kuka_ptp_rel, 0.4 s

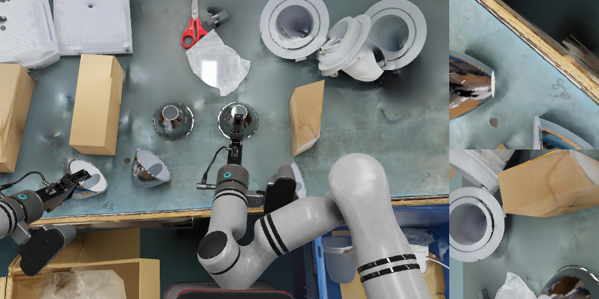R joints 89 106 -155 -101 -149 -104 29, 410 -30 66, 79 -9 -61, -61 1 -79, 63. L joints 2 -56 94 123 104 63 -76, 304 298 46, 41 -22 -88, -58 68 -45, 55. Camera 152 1 864, 27 -1 -96, 0 -100 1

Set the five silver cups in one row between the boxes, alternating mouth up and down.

R: PTP_REL {A1 4.80, A2 -5.83, A3 -1.66, A4 5.35, A5 11.24, A6 8.30, A7 -26.66}
R: GRIP(64.2)
L: PTP_REL {A1 0.11, A2 -0.02, A3 -0.03, A4 0.06, A5 0.10, A6 -0.17, A7 0.03}
L: GRIP(51.5)
